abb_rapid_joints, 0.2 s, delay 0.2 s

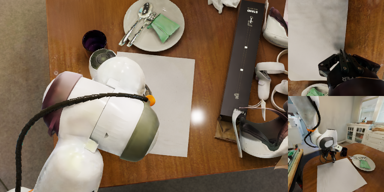R joints -37 35 18 -137 -47 167 28, 448 -86 15, 0 0 -100, 8 100 0, 9. Camera 15 -216 1390, 31 1 -95, 4 -100 0
MoveAbsJ [-37.5,34.6,18.1,-136.8,-47.5,167.4,27.6], vmax, fine, tool0;
g_MoveTo 8.8;

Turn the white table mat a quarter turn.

MoveAbsJ [-32.6,32.6,15.3,-137.7,-39.1,168.3,48.3], vmax, fine, tool0;
g_MoveTo 0.0;
